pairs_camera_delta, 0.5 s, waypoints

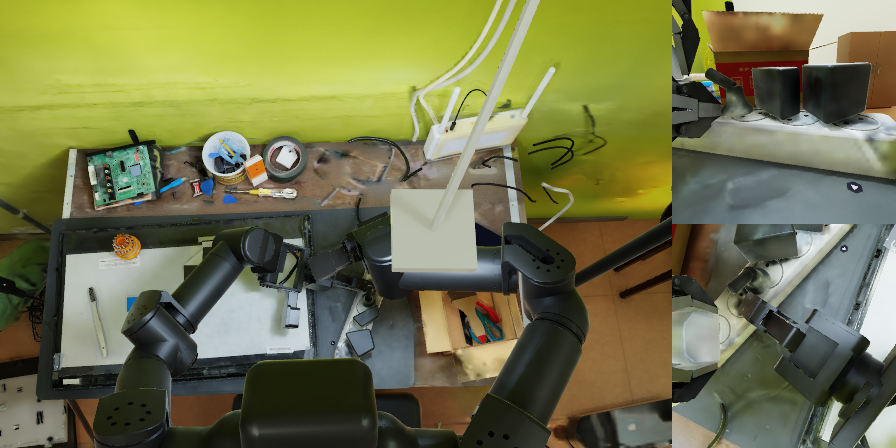R 80 79 1305, 8 27 96, -40 -87 28, 48. L 59 137 1332, 94 25 24, -30 23 93, 0. Camera 1357, 0 -30 -95

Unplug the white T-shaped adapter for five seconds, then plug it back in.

R: position x=+0 y=+5 z=+14 rotation rx=+0.1 ry=+0.1 rz=-0.1 grip=-44 | L: position x=-6 y=+7 z=+11 rotation rx=+0.0 ry=-1.9 rz=+0.7
